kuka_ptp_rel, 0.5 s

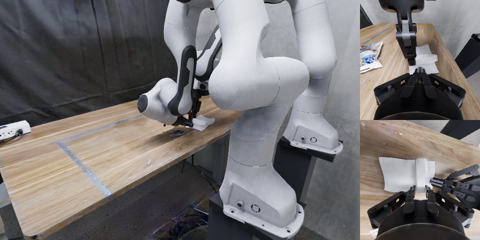R joints 13 21 8 -136 14 158 132, 467 -56 39, -3 14 -99, -19 97 14, 27. L joints -20 31 7 -133 -93 121 115, 438 -8 25, -1 -84 -54, -100 0 1, 2. Camera -213 734 466, 64 -66 -39, -72 -70 0

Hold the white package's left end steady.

R: PTP_REL {A1 -0.01, A2 -6.50, A3 -0.18, A4 -0.71, A5 -0.65, A6 -5.74, A7 1.25}
R: GRIP(25.4)
L: PTP_REL {A1 -0.02, A2 0.05, A3 -0.04, A4 0.05, A5 -0.05, A6 0.01, A7 0.00}
L: GRIP(0.3)
